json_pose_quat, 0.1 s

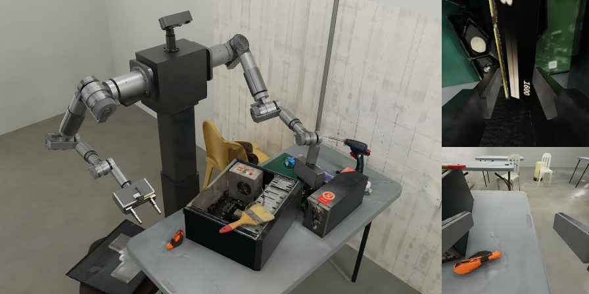R 381 -429 185, 94 -3 -33, -2 -100 1, 80. L 626 259 75, -3 -10 -99, 99 -17 -1, 30. Camera 1502 -1046 1374, -61 55 -56, 67 74 0
{"right": {"position": [0.381, -0.429, 0.185], "rotation": [0.010, 0.817, -0.008, 0.577], "gripper": 0.080}, "left": {"position": [0.626, 0.259, 0.075], "rotation": [0.031, 0.763, 0.644, -0.044], "gripper": 0.030}}

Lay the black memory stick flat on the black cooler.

{"left": {"position": [0.616, 0.270, 0.098], "rotation": [0.031, 0.782, 0.622, -0.043], "gripper": 0.019}}
